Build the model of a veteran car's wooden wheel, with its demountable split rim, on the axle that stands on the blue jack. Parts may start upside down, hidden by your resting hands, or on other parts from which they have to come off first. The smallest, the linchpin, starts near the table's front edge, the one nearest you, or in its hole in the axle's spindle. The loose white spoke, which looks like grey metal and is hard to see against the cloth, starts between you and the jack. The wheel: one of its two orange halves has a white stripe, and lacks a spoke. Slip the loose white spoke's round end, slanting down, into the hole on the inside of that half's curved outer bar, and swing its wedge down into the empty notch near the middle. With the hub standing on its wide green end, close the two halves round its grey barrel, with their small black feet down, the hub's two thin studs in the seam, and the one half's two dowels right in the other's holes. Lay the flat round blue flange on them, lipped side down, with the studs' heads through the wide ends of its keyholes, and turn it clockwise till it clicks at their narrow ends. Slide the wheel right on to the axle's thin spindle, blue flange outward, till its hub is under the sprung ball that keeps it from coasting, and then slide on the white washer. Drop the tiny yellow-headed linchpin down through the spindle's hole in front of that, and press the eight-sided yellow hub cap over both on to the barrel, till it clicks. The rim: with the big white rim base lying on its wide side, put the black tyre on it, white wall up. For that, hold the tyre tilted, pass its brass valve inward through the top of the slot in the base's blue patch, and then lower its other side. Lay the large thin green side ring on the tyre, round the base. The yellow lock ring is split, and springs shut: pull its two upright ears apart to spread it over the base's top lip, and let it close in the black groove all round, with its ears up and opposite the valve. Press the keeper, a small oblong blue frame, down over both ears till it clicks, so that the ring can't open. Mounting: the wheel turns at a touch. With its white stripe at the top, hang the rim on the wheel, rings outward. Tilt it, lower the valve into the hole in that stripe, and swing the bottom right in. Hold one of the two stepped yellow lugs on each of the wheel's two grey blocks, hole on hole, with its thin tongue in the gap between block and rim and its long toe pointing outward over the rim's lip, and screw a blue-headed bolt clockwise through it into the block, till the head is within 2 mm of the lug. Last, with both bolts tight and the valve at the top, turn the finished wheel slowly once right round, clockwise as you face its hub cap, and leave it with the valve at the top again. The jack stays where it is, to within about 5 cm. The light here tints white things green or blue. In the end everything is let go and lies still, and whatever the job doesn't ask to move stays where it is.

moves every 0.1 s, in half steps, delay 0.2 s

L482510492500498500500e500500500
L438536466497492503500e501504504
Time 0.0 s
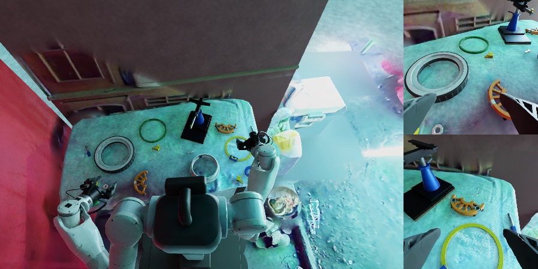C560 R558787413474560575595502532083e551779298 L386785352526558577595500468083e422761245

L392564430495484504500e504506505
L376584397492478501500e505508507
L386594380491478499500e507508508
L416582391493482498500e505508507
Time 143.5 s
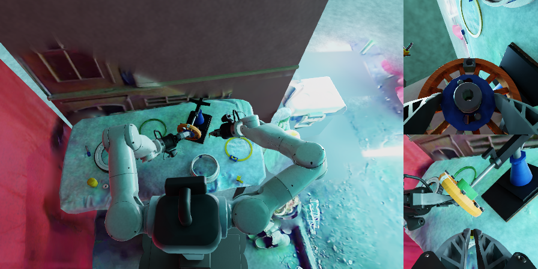C560 R511775411429566524566552554007e596695339 L481788420577533555451586517066e427694359

L503502507
L501502508
L503502507
L504502509
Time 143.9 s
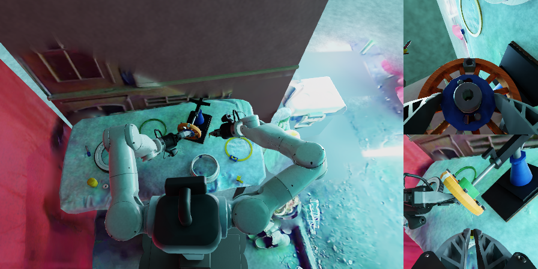C560 R511775411429566524566552554007e596695339 L482789421577533555451586516066e427695359

L502502510
L501502508
L503502507
L504500509
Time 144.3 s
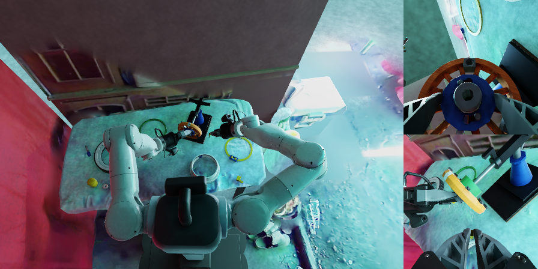C560 R511775411429566524566552554007e596695339 L482789423577533555451586517066e428695359

L504500509
L502502510
L501502508
L503502507
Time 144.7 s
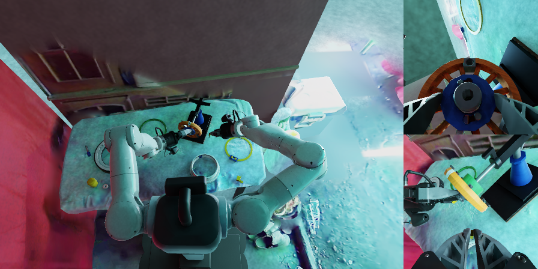C560 R511775411429566524566552554007e596695339 L482789424577533555451586516066e428696360

L504502509
L504500509
L501500508
L501502508
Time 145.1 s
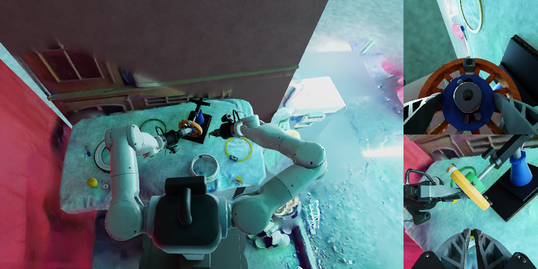C560 R511775411429566524566552554007e596695339 L483789426577533555451586517066e428696360

L504502509
L504502509
L503500507
L501502508
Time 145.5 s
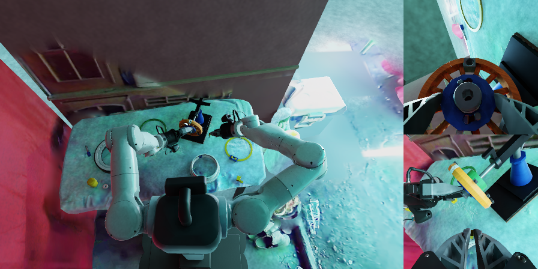C560 R511775411429566524566552554007e596695339 L483789427577533555451586517066e429697360

L501502508
L504500509
L504500509
L504502509
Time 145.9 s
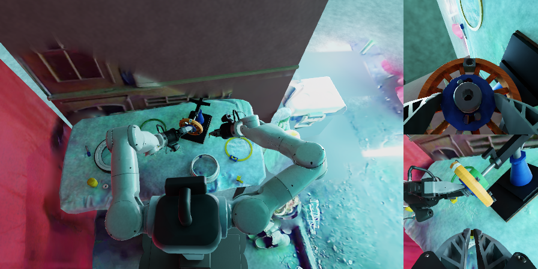C560 R511775411429566524566552554007e596695339 L484789429577533555451586517066e429697360

L501502508
L501502508
L503502507
L504500509
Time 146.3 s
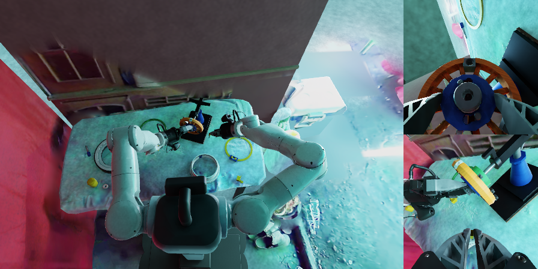C560 R511775411429566524566552554007e596695339 L484789430577533555451586517066e429698360

L504500509
L501502508
L501502508
L504502509
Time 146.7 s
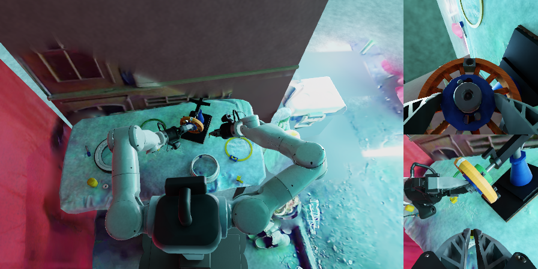C560 R511775411429566524566552554007e596695339 L485789432577533555451586517066e430699360

L504500509
L503500507
L501502508
L502502510
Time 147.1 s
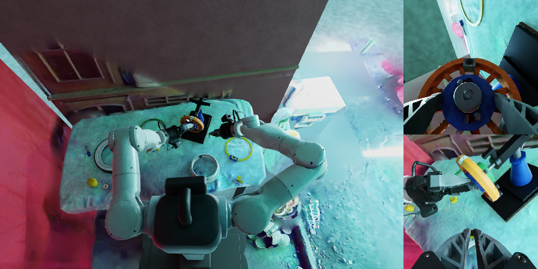C560 R511775411429566524566552554007e596695339 L485789433577533555451586517066e430699360

L504500509
L502500510
L501502508
L502500510
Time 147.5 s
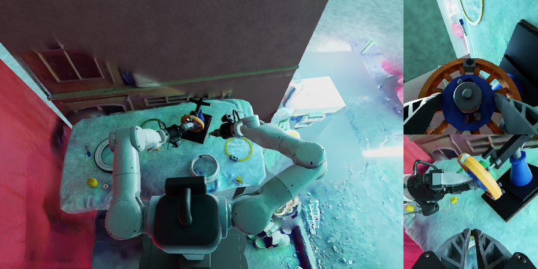C560 R511775411429566524566552554007e596695339 L485789434577533555451586517066e431700361

L501500508
L501500508
L501502508
L502500510
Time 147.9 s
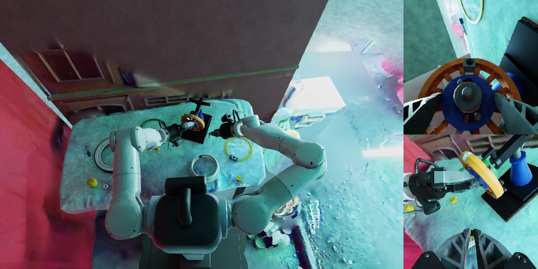C560 R511775411429566524566552554007e596695339 L486789436577533555451586517066e431701361

L500500506
L501500508
L502500512
L503498514
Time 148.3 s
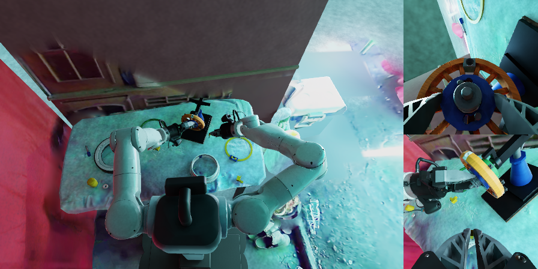C560 R511775411429566524566552554007e596695339 L486789436577533555451586516066e431701361

L501500508
L501500508
L502500510
L502500510
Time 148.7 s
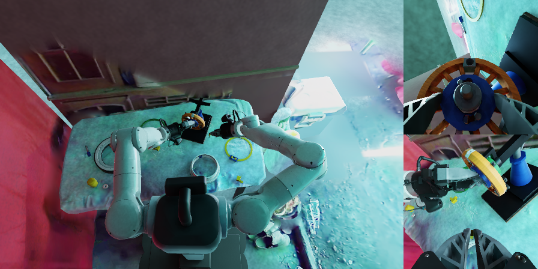C560 R511775411429566524566552554007e596695339 L487789438577533555451586516066e432702361

L501500508
L500500504
hold
hold
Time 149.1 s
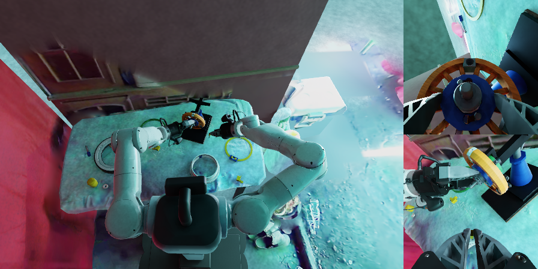C560 R511775411429566524566552554007e596695339 L487789439577533555451586516066e432703361

hold
L501500502500500500514
L501500502500500500512
L501500502499498498508
hold
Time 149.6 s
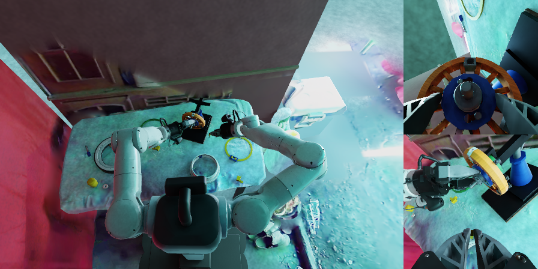C560 R511775411429566524566552554007e596695339 L487789439577533555451586517073e432703361

L499504498
L497504499
L488498492
L480494486
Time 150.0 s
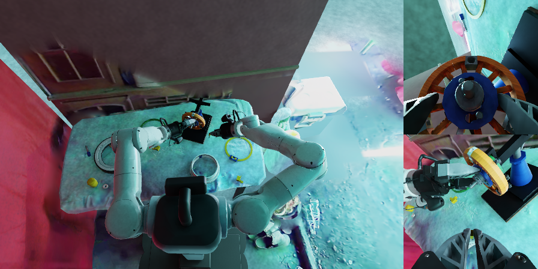C560 R511775411429566524566552554007e596695339 L487788440577533556452586516077e432703361

L484492491
L486492490
L482490487
L479490489
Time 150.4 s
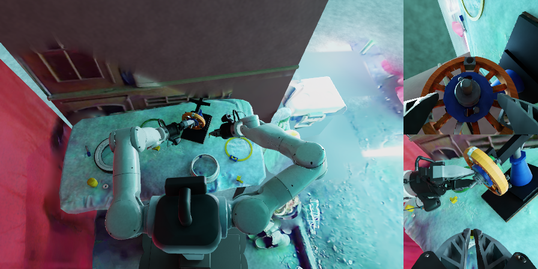C560 R511775411429566524566552554007e596695339 L485788437577533555452586516077e430701361

L481490490
L482490492
L486492492
L489494493
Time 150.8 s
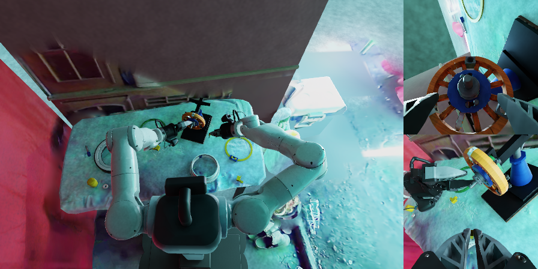C560 R511775411429566524566552554007e596695339 L481787435577533555452586516077e429699360

L489494493
L487492494
L489492493
L490494495
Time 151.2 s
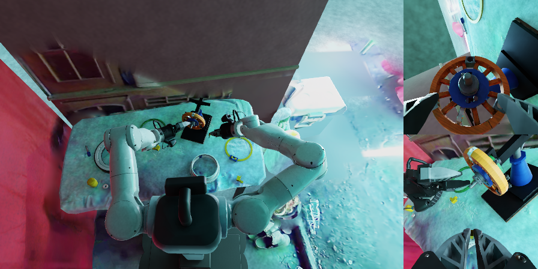C560 R511775411429566524566552554007e596695339 L479786433576533555452586516077e427697360

L490494495
L490494497
L492494497
L492494497
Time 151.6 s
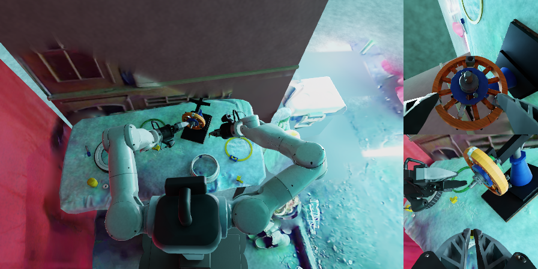C560 R511775411429566524566552554007e596695339 L477785432576533555452586516077e426696359

L492494497
L492494497
L492494497
L492494497
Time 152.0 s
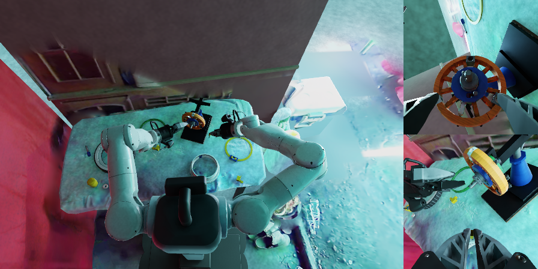C560 R511775411429566524566552554007e596695339 L476784431576533555452586516077e425695359

L492494497
L492496497
L493496498
L493494498
